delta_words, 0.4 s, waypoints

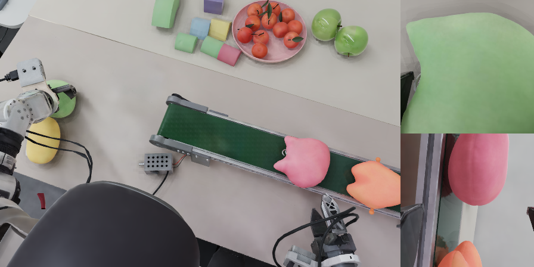R 227 621 86, -9 31 95, -3 -95 31, 65. L -351 705 362, -18 81 57, 95 -1 30, 85. Camera 733, 0 94 35, 100 0 0

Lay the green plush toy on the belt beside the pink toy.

R up 5 away 2 tipaway 1 open 1 L right 3 down 8 near 7 tipnear 3 cw 1 close 17
